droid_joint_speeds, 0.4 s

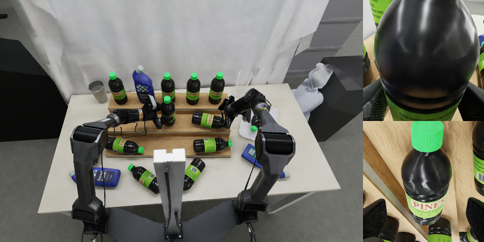R joints -8 102 -76 33 61 84, 391 -244 173, 24 45 -86, -95 31 -10, 86. L joints -14 123 -75 84 -55 -51, 432 3 168, 28 -90 -34, -96 -30 0, 65. Camera -159 -22 976, 56 -4 -83, -6 -100 0

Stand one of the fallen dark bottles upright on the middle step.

[0.00, 0.00, 0.00, 0.00, 0.00, 0.00, 0.13, 0.00, 0.05, 0.00, 0.01, 0.03, 0.04, 0.62]
